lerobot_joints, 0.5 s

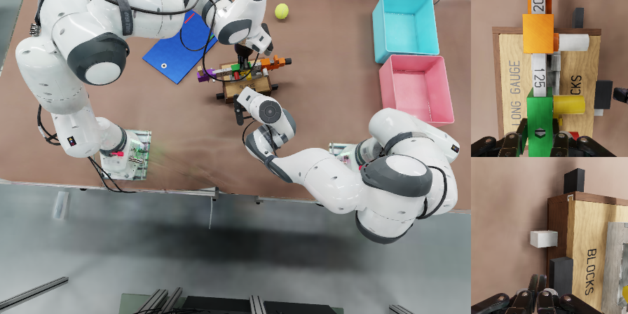R joints -27 -54 112 -139 60 159 -63, 220 -40 70, 49 12 -86, 84 22 50, 3. L joints -63 22 7 -106 -3 125 21, 347 15 145, -1 6 -100, -97 -26 -1, 28. Camera -246 9 1035, 22 1 -98, 6 -100 0
{"right_j1.pos": -26.7, "right_j2.pos": -54.5, "right_j3.pos": 112.4, "right_j4.pos": -139.5, "right_j5.pos": 59.6, "right_j6.pos": 159.5, "right_j7.pos": -62.7, "right_grip.pos": 3, "left_j1.pos": -62.6, "left_j2.pos": 22.3, "left_j3.pos": 7.4, "left_j4.pos": -106.3, "left_j5.pos": -3.2, "left_j6.pos": 124.7, "left_j7.pos": 20.6, "left_grip.pos": 33}

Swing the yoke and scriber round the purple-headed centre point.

{"right_j1.pos": -26.7, "right_j2.pos": -54.5, "right_j3.pos": 112.4, "right_j4.pos": -139.5, "right_j5.pos": 59.6, "right_j6.pos": 159.5, "right_j7.pos": -62.7, "right_grip.pos": 2, "left_j1.pos": -62.0, "left_j2.pos": 22.2, "left_j3.pos": 6.3, "left_j4.pos": -104.9, "left_j5.pos": -4.5, "left_j6.pos": 125.4, "left_j7.pos": 22.4, "left_grip.pos": 0}
